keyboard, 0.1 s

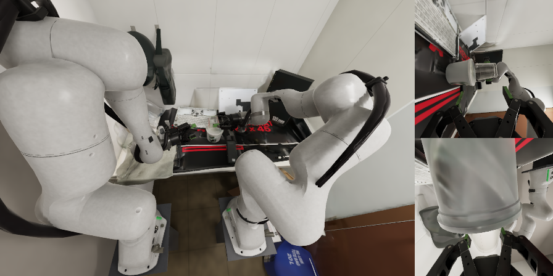R 64 558 598, -98 0 -20, 20 -1 -98, 65. L -37 575 532, 86 4 52, 3 -100 2, 88. Camera 719, 4 77 64, 100 -5 0

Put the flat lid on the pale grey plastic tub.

R> f2 x41
